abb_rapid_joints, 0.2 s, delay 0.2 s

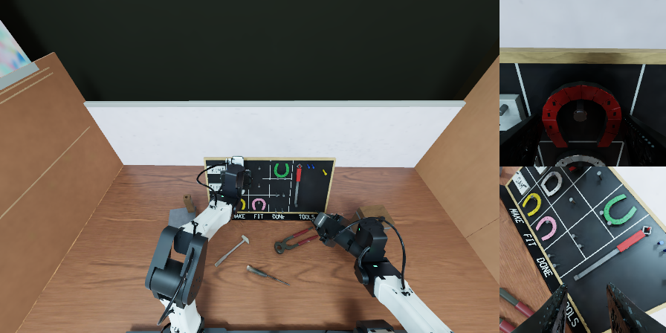R joints 4 60 25 17 -31 -49, 325 -146 216, 79 56 -27, 59 -53 61, 33. L joints -18 104 70 11 -15 -7, 526 138 226, 93 0 -37, 0 -100 -1, 61. Camera -44 65 849, 69 3 -72, 2 -100 -2
T_ROB_R: MoveAbsJ [4.4,59.7,25.2,16.7,-31.2,-48.5], vmax, fine, tool0;
T_ROB_R: g_MoveTo 32.8;
T_ROB_L: MoveAbsJ [-17.8,104.1,69.9,11.0,-14.9,-6.6], vmax, fine, tool0;
T_ROB_L: g_MoveTo 61.1;

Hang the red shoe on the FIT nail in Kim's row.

T_ROB_R: MoveAbsJ [4.6,59.0,25.0,16.8,-31.9,-48.7], vmax, fine, tool0;
T_ROB_R: g_MoveTo 33.3;
T_ROB_L: MoveAbsJ [-23.2,97.1,71.7,3.7,-20.3,-9.3], vmax, fine, tool0;
T_ROB_L: g_MoveTo 20.8;
